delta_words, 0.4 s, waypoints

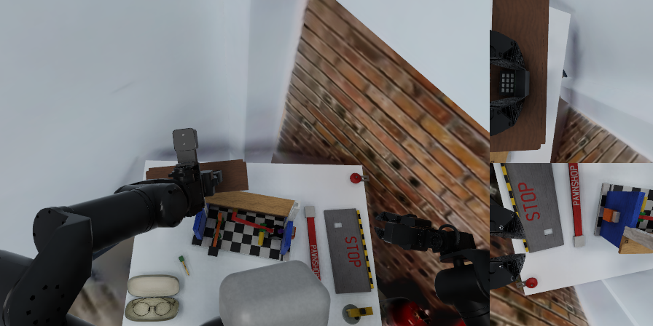R 404 1019 271, -29 86 41, 15 -38 91, 20. L -85 901 369, 8 85 52, 99 -13 6, 36. Camera 1248, 2 91 41, 100 -2 0

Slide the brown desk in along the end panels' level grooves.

R right 0 tipaway 0 open 1 L right 58 down 71 near 127 tipnear 6 cw 6 tipleft 1 close 36
